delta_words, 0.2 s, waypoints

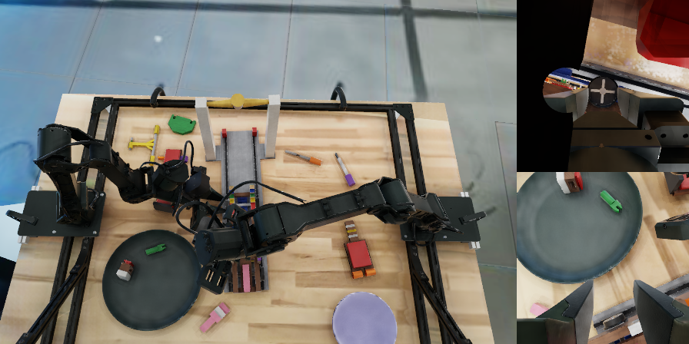R -86 859 181, -53 85 5, 34 17 92, 27. L -80 1005 342, 87 49 -9, -6 27 96, 33. Camera 1037, 2 92 40, 100 -2 0

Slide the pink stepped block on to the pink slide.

R left 5 down 7 near 19 ccw 5 tipleft 1 open 1 L right 0 tipaway 0 close 33
